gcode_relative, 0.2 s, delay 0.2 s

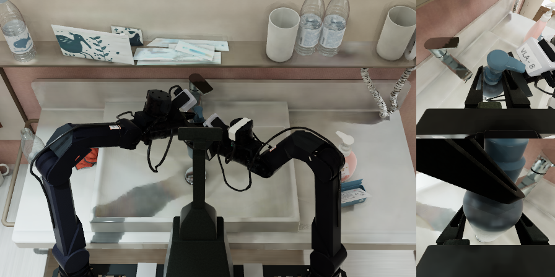R 336 9 183, 60 74 -31, 78 -63 0, 72. L 335 3 254, 52 -71 -48, -81 -59 -1, 29. Camera -498 -22 1404, 56 0 -83, 0 -100 0

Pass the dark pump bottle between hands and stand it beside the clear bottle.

T1 G91 G1 X-13.7 Y-18.7 Z7.4 A0.2 B-0.1 C-0.3 S96.6
T2 G91 G1 X-0.6 Y1.9 Z0.5 A0.1 B0.0 C0.2 S0.0
